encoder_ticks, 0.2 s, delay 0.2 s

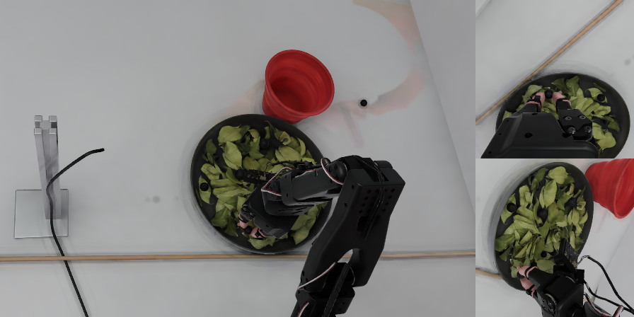R joints -2 2 48 10 47, 171 17 55, 1 6 -100, 68 73 5, 10. Camera -32 257 753, 38 -30 -87, -12 -95 27
2021,2073,2592,2164,2579,10

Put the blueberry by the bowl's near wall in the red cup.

2076,1997,2514,2218,2680,9
